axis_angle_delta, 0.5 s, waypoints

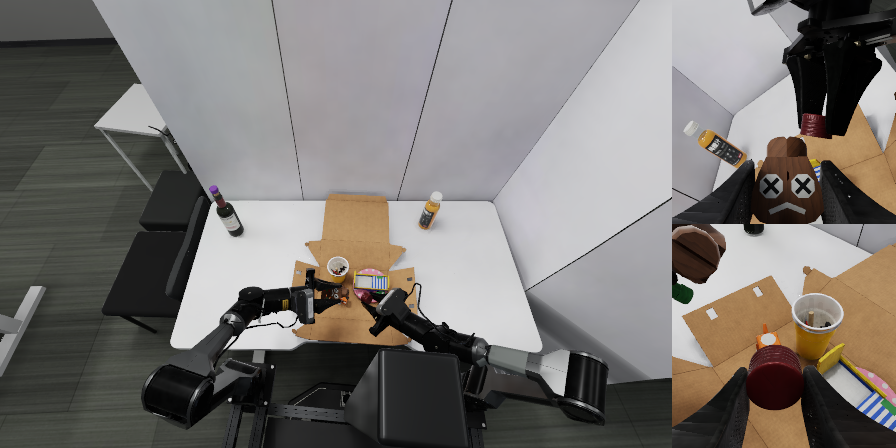R 195 -28 202, 57 68 -46, 76 -65 -1, 28. L 198 65 250, 24 -93 -28, -77 0 -64, 35. Camera -83 47 1022, 55 3 -84, 3 -100 -1

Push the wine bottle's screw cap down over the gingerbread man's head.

right position: -3.5 1.2 5.2; rotation: 0.49 -0.85 0.18 15.6; gripper: 1.8
left position: 0.0 0.0 0.0; gripper: 0.0
